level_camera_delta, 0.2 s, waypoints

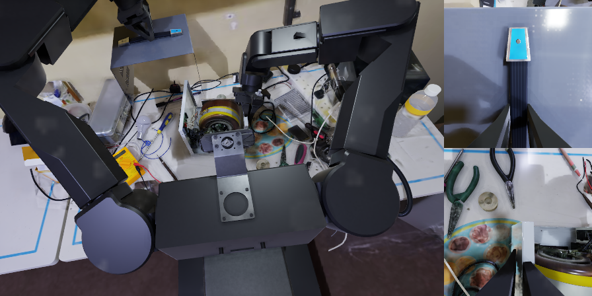R 22 570 461, -17 85 -50, -98 -20 1, 5. L -234 367 619, 23 97 5, 19 0 -98, 18. Base. Camera 697, -8 84 54, 100 9 0

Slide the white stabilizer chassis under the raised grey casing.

R501500508500499500495 L500500500500500500482 B500500500
